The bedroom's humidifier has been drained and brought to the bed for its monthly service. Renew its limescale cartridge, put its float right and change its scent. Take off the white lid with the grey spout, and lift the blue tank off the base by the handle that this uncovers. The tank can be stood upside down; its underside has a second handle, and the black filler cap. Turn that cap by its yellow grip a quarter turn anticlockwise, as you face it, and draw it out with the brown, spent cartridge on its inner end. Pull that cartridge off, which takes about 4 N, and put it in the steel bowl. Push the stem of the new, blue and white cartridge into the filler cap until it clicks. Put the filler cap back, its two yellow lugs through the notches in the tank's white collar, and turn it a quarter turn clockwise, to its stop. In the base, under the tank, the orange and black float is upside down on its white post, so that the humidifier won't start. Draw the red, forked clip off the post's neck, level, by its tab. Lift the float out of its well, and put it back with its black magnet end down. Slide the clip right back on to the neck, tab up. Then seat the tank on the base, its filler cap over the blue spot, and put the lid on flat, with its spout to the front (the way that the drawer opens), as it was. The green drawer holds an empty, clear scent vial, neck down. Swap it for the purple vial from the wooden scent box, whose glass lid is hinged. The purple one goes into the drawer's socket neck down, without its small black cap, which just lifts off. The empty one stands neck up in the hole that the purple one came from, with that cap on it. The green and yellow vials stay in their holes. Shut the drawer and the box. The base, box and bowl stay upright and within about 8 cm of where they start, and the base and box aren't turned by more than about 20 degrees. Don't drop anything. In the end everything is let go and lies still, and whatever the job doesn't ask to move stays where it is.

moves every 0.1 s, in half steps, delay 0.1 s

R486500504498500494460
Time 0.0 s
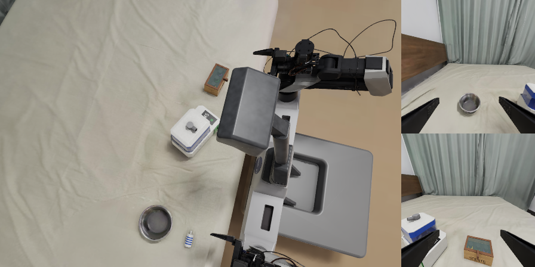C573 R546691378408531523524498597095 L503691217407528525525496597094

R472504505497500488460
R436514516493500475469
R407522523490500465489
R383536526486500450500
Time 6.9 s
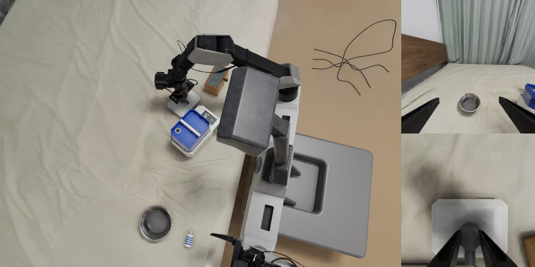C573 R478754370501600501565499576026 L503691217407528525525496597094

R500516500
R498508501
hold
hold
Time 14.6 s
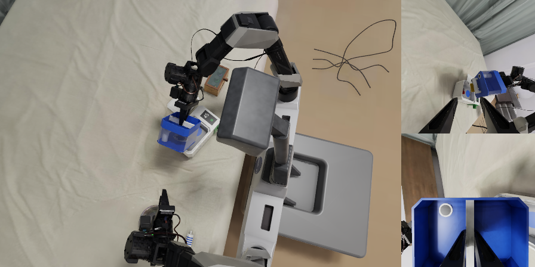C573 R481703321473563427534577554010 L468695260488549586531419551035

R477486508450490528491 L489516580547528458500
R481488505451490526491 L494518583545528459500
R483492505453490525491 L499522585541528462500
R486494504463490523491 L507522587528520474500
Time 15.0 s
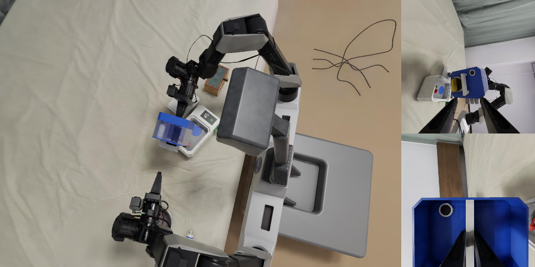C573 R477699322471527408514596524010 L465694275514518597512402516035

R490498503470492521491 L516520589521516480500
R494498502479494514491 L521514575513512488500
R498500501487496512491 L520516557507506494500
R499498502493498506491 L510512530
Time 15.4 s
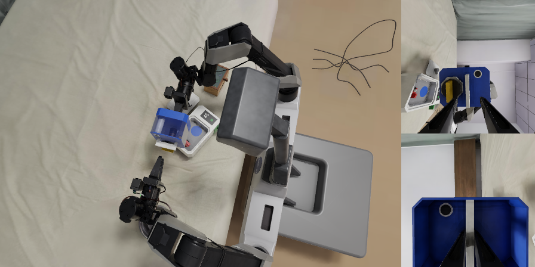C573 R475698322474502403502600501010 L466696290524501597500400501035

R501496502 L505504509
R501492502
R500490500
R500490500
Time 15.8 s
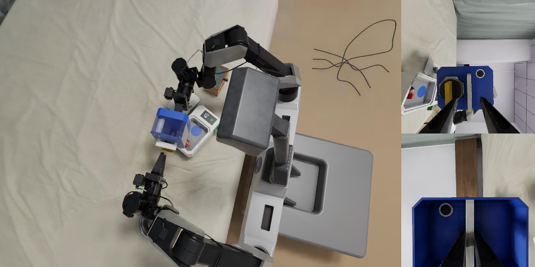C573 R475699322474500403502600499010 L467697293525500597499400500035

R500490500
R500492500
R498494501
hold
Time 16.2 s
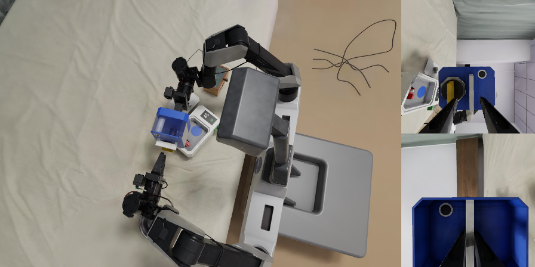C573 R475698322475499403500600499010 L467697293525500597499400500035

hold
hold
hold
L502494508499500502500
L505486517497498505500
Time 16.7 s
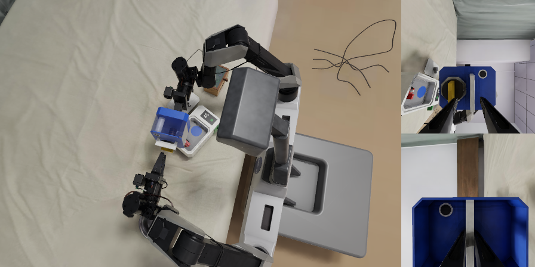C573 R475698322475499403500600499010 L467697293525500597499400500035

L510482528
L511480534
L511494534
L511504532499502498500
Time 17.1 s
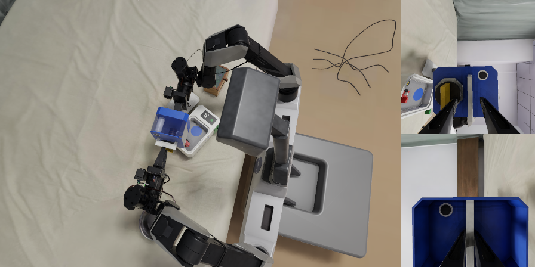C573 R475698322475499403500600499010 L469695298523502597501400502035

L509504525
L507506517
L502504508498500499479
L501504504498500499479
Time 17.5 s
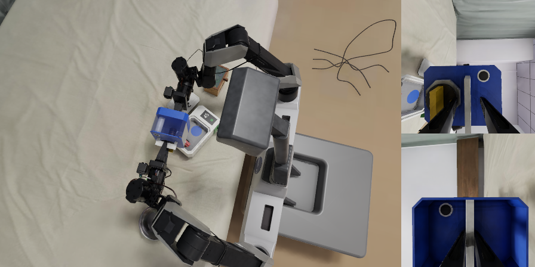C573 R475698322475499403500600499010 L470695302524502597501400502035

L501500502500500500488
hold
hold
hold
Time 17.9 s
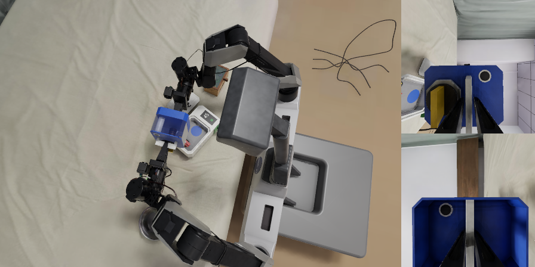C573 R475698322475499403500600499010 L470695302524502597500400502015

hold
L500500500500500500486
L500500500500500500486
L500500500500500500493
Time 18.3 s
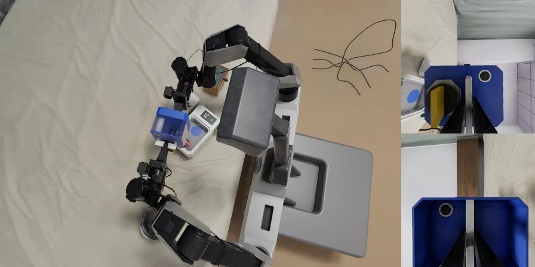C573 R475698322475499403500600499010 L470695302524502597500400502008

L500500500500500500493
L500502500500500500493
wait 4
R500500500500500500523
R500500500500500500523
R500502500500500500518
R502506499 L502496499
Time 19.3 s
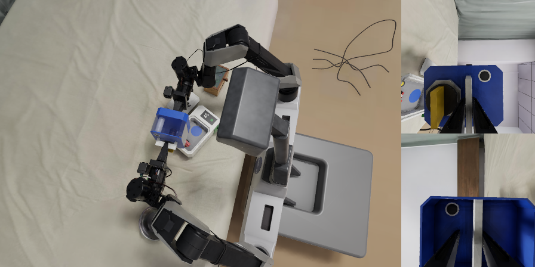C573 R475697322475499403499600499031 L470697302523503597499400503008

R502504499 L502494499
R502504499 L500494500
R500504500 L500494500
L500496500
L500496500
R505502517 L498492486501502504494
R508502535 L496488472
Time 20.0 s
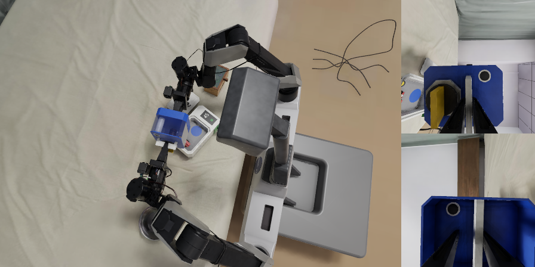C573 R475697322475499403499600499032 L470697302524503597499400503008

R513504561510502497500 L500490471495500505494
R516502574519504495500 L499494475490498509494
R518492566531504492500 L522498488478500510494
R514488552541504491500 L537498498468502513494
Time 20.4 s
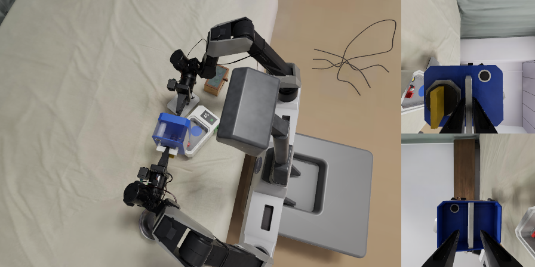C573 R478700331476505403501600505032 L471697298525508597501400508008

R528494542550502486500 L559496504457504516494
R544498540559502482500 L571496508451506520494
R578508528566502476500 L579496507448508521494
R606516517569502471500 L579498509448510521494
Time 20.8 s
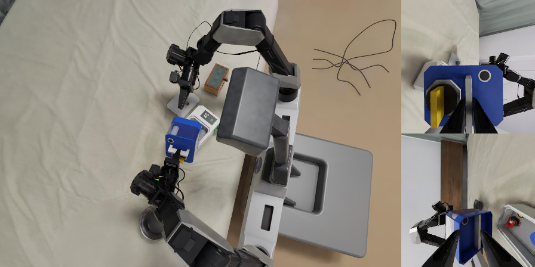C573 R482703338474535410509594533032 L482702297523546586512411544008

R616514499560502475500 L581500509448510521494
R611522488555504481500 L582502511448510521494
R614526485552504479500 L586506512447510519494
R614524485550502480500 L587508514445510517494
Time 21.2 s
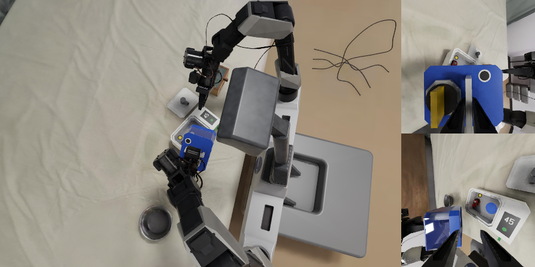C573 R502709340480575436528567569032 L496705296516580558525439576008

R594518487541500483500 L587516514443510518494
R579516487531498485500 L587522514443512518494
R551510490521498492500 L586534510444512515494
R539508491513498494500 L581544509444512515494
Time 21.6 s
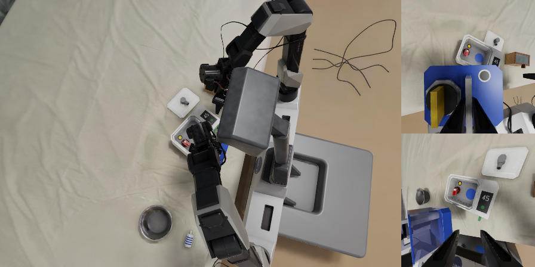C573 R518713339488591460536542583032 L510707296506597523533477592008

R519502495505498496500 L556584507459510511494
R509500495 L536622509477510506494
L516628498486504504494
L506612490490502501494
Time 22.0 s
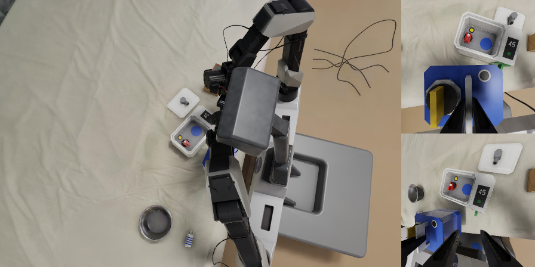C573 R521714338490593464537538585032 L520722299501600503538497592008

L498580492
L496558493
L498538492
L498526494
